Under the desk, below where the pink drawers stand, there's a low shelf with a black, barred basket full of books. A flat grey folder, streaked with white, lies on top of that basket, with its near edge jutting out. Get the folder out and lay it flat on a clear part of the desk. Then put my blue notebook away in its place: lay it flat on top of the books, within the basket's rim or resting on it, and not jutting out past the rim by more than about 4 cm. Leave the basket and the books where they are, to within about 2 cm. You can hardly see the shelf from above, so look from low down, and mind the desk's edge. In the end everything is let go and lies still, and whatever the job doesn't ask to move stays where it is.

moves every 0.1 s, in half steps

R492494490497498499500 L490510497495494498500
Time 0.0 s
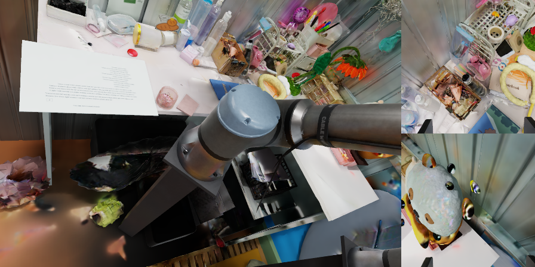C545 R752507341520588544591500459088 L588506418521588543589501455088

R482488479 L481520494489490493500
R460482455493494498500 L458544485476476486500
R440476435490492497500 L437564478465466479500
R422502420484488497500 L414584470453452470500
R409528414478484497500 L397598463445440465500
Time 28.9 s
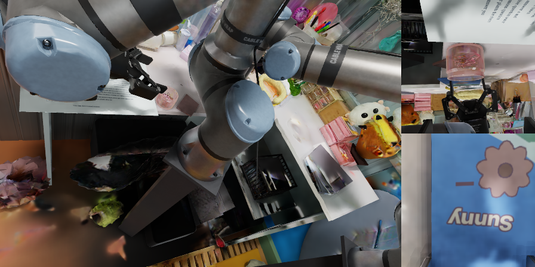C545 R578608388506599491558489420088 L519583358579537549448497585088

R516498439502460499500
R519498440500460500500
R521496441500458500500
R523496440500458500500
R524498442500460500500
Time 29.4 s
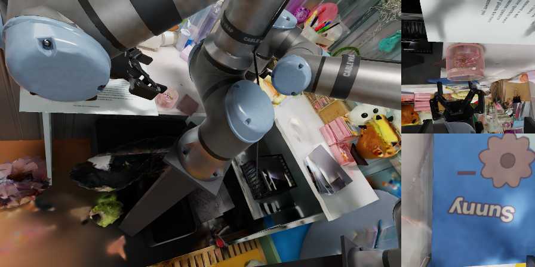C545 R581608379508599493574489434088 L519583358579537549448497585088

R524498444500460500500
R523498453500466500500
R520496461500472500500
R514496474500480500500
R508496482500488500500
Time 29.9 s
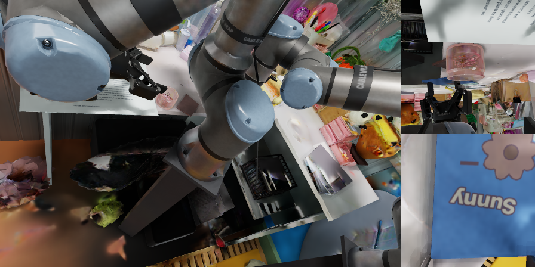C545 R584608373509599494584489447088 L519583358579537549448497585088

R505496490500492500500
R502496493
R501496496
R501498497
R499498498
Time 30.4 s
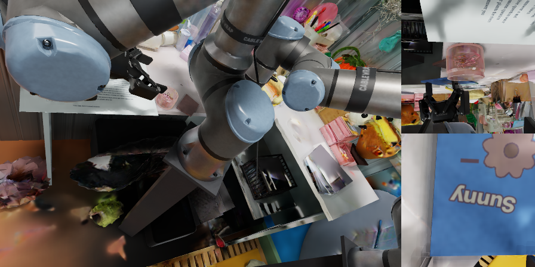C545 R585608372509599494585489449088 L519583358579537549448497585088

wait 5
R498498501
R494496500
R492478501
R491460499
R497452497506494498500
R505450496509486497500
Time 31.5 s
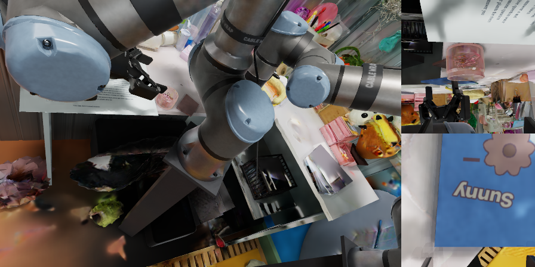C545 R584604372509599495586489449088 L519583358579537549448497585088

R521456492521468494500
R534464490530452489500
R548468487541432485493
R557468486550418480493
R561468486557410475489
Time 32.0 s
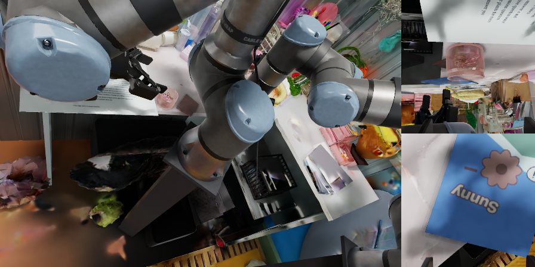C545 R589598370514598515596491473085 L519583358579537549448497585088

R563468486560404472489
R561468486561402469490
R559468487562402465492
R555470486560402461490
R552472485561404458491
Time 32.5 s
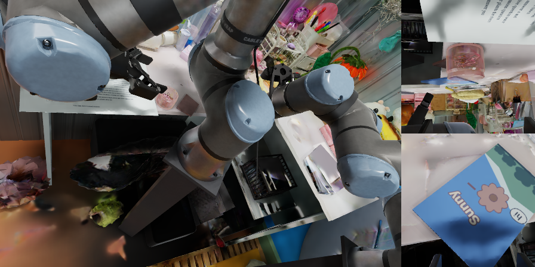C545 R598594368511585552595476518073 L519583358579537549448497585088

R548476480562406454488
R545478477561408452489
R539484473561410446486
R534488471562412441488
R526498465562416437485
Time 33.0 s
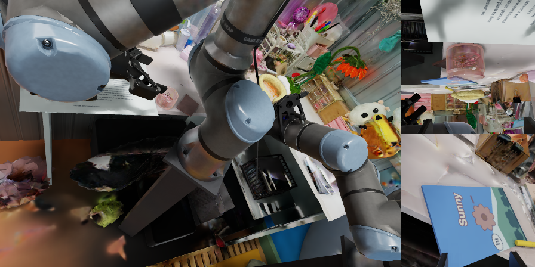C545 R603591365497562579568443547059 L519583358579537549448497585088

R518506462563418432486
R509518456561424429488
R501530451562428424490
R497542450560436425495
R495554451557444428500
